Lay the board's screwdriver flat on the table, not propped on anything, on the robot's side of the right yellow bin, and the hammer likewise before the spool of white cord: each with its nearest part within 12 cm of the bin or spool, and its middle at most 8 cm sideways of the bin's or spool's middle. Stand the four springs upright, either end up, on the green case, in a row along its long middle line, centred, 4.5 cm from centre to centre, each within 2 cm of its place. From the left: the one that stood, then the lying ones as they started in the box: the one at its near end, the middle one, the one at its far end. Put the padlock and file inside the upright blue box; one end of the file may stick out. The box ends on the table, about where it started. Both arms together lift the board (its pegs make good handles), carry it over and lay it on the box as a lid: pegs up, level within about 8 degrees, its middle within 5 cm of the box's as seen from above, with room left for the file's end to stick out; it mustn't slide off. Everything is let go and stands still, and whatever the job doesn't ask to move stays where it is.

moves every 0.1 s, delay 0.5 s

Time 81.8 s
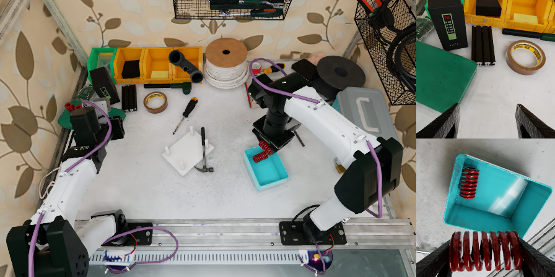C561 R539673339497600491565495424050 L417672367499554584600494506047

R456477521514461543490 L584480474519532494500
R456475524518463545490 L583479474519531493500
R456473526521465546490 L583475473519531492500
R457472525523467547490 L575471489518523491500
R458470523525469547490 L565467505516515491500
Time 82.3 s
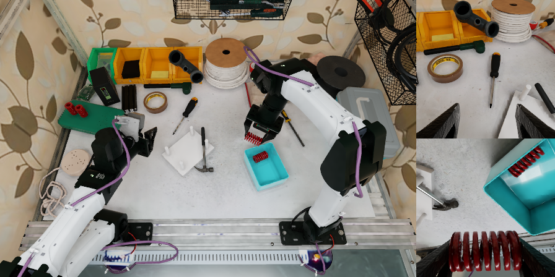C561 R528671345470593479590520460050 L450667355539535585592494461047

R459470522526471547490 L545474516511506493500
R461470522527473546490 L533469520509502493500
R458474517524477541490 L518468515509500492500
R456479512521480537490 L511475509506500494500
R462483500514487526490 L502489503503500497500
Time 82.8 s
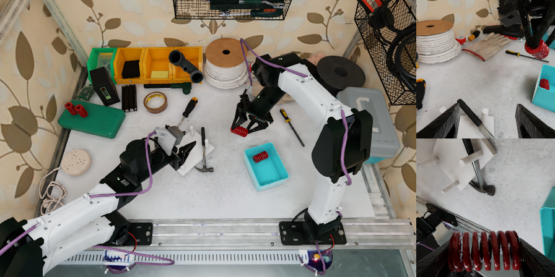C561 R517669352444578473581558499050 L482668345571523566568498427047

R468485491508493518490 L498499500501500499500
R477484488504496513490 L498499500
R486482489502498511490
R492483498504499508490 L499497500
R495492502504499505490 L499496500
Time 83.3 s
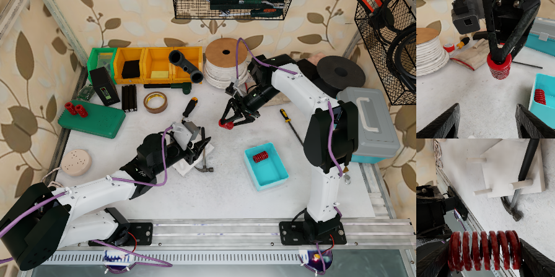C561 R507669358426560469552580530050 L492667349574520564565500424047

R496491501504499505490 L499496500
R496491501503499505490 L500496500
R495490501503499506490 L500496500
R495489501503499506490 L499496500
R495489501503499506490 L499496500
